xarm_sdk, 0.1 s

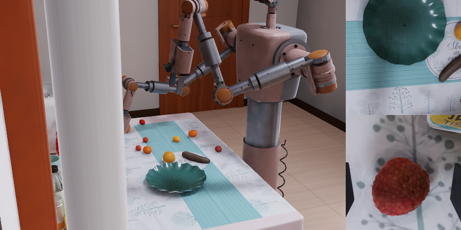R 671 -221 41, 34 0 -94, 0 -100 0, 50. L 506 219 431, 11 -12 -99, -2 -99 12, 78. Camera 989 1665 878, -29 -89 -35, -95 31 0
right.set_servo_cartesian([670.5, -221.3, 40.6, 180.0, -20.1, -0.1])
right.set_gripper_position(544)
left.set_servo_cartesian([506.4, 218.9, 431.2, 172.9, -6.5, -0.4])
left.set_gripper_position(850)

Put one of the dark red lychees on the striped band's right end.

right.set_servo_cartesian([670.6, -221.4, 24.0, 180.0, -20.1, -0.1])
right.set_gripper_position(480)
left.set_servo_cartesian([506.5, 218.8, 431.3, 172.9, -6.5, -0.4])
